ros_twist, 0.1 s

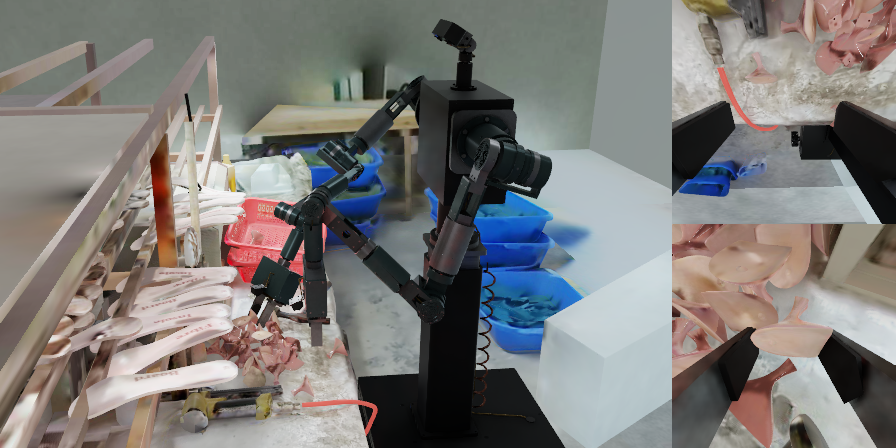R 554 137 25, 46 29 -84, 45 -89 -6, 48. L 421 416 134, -1 1 -100, -1 -100 -1, 80. Camera 516 1775 882, -10 -93 -34, -99 10 0

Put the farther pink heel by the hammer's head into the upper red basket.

right_twist: {linear: {x: -0.012, y: -0.002, z: 0.060}, angular: {x: 0.00, y: 0.00, z: 0.00}}
right_gripper: {position: 0.043}
left_twist: {linear: {x: 0.000, y: 0.000, z: 0.000}, angular: {x: 0.00, y: 0.00, z: 0.00}}
left_gripper: {position: 0.080}
